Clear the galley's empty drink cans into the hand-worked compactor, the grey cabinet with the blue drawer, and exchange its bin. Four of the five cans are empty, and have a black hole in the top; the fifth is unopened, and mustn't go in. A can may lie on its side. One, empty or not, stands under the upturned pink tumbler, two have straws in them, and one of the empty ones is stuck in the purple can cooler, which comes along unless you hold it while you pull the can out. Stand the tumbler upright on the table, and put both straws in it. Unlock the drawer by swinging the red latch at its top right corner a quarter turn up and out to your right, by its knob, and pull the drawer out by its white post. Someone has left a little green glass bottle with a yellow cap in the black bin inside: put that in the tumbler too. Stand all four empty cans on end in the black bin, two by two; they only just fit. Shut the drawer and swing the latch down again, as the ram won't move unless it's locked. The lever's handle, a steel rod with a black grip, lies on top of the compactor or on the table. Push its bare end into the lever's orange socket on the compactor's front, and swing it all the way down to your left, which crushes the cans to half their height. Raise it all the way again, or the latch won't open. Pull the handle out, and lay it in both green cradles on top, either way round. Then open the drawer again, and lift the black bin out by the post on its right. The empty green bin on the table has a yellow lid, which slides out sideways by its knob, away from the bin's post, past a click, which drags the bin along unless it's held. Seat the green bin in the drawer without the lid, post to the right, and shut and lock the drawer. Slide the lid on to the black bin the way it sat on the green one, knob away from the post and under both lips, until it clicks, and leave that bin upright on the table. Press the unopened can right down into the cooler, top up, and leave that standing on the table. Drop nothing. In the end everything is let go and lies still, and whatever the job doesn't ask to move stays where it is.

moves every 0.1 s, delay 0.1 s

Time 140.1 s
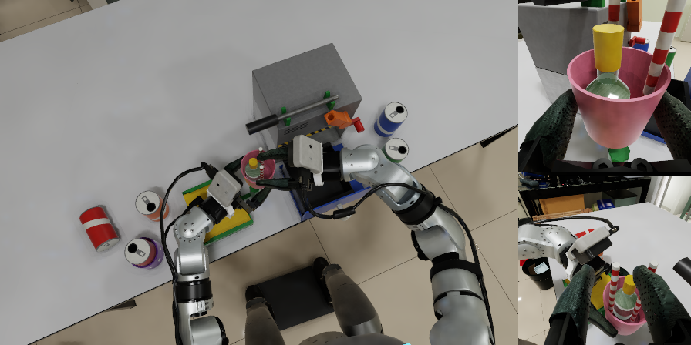C574 R501662300404527503502499600036e579662271 L504685308569518570571500430062e476679229

R515495501500501500500
R529490502500502500500
R532487501499502500500
R529495505498507500500
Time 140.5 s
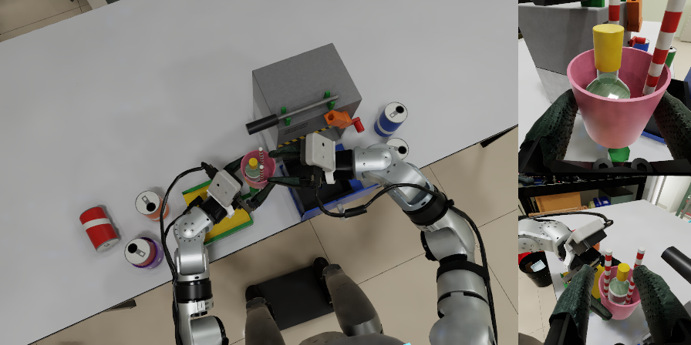C574 R508661301404528505505498600036e583662270 L504685308569518570571500430062e476679229

R530506511496513498500
R524507511497512498500
R522505511498511499500 L489495493501495500490
R522507512498512499500 L477490485501490501490
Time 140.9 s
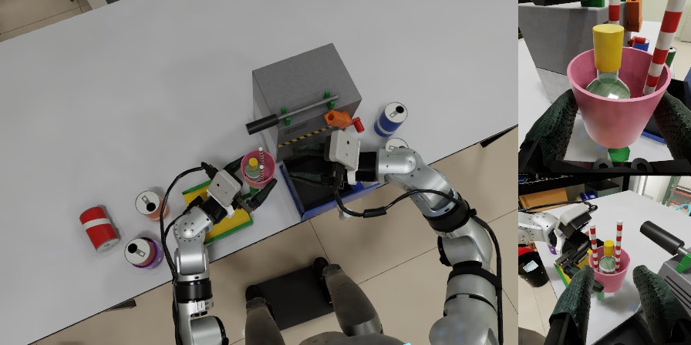C574 R517663304406531516517501599036e590662267 L504685307569518570572500430062e476680228

R526509514497514498500 L470483480501487500490
R526509514497514498500 L470480479501487500490
R527509515497514497500 L469481479501486499490
R527510515497514497500 L468483480501486499490
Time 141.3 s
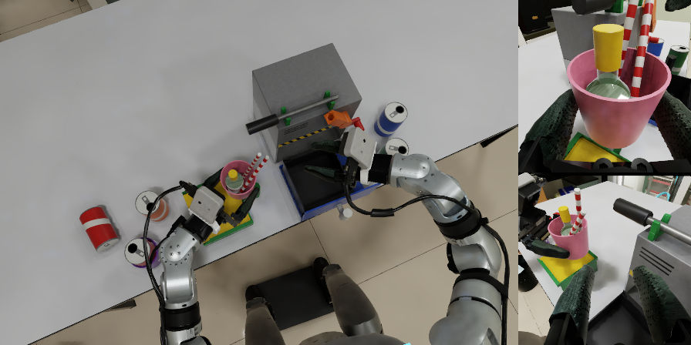C574 R526667309411535530533504594036e594664263 L493681300557519580581501442062e471681219

R527510515498515497500 L467484480501485499490
R528511515497515497500 L465485479501485500490
R527510514497514497500 L466487480501485500490
R528511515497514497500 L465489480501485500490
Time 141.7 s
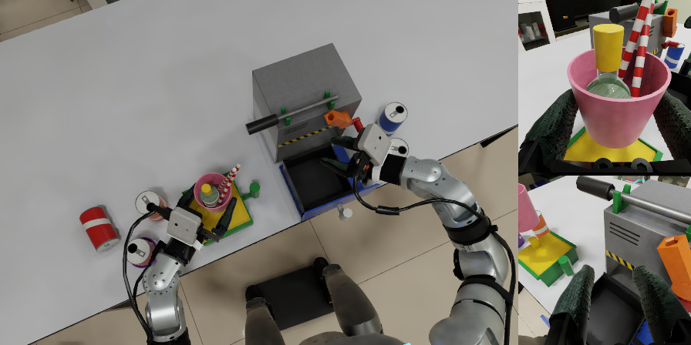C574 R535672314419540543549505587036e597665260 L482676293542519589590501457062e469682210

R530512515497515497500 L464491479501484500490
R529511515497515497500 L465492480500485500490
R530512515497515497500 L464494480500484500490
R531514516497516497500 L461496480500484500490
